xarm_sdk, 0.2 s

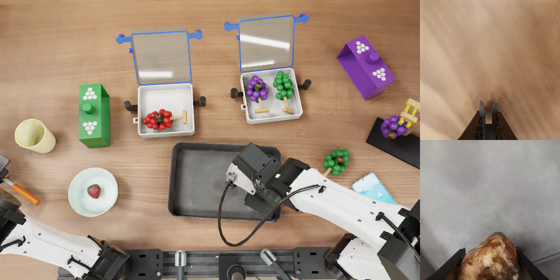R 163 -82 37, 7 8 -99, 88 -48 3, 34. L 216 566 21, 5 10 -99, 84 -54 -1, 12. Camera 28 34 902, 30 0 -95, -2 -100 -1
right.set_servo_cartesian([162.6, -82.1, 36.9, 178.3, -5.9, 61.6])
right.set_gripper_position(301)
left.set_servo_cartesian([216.4, 566.0, 20.7, -179.4, -6.3, 57.0])
left.set_gripper_position(104)

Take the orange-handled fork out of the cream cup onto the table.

right.set_gripper_position(287)
left.set_servo_cartesian([227.6, 577.5, 14.3, -179.7, -9.4, 55.8])
left.set_gripper_position(66)
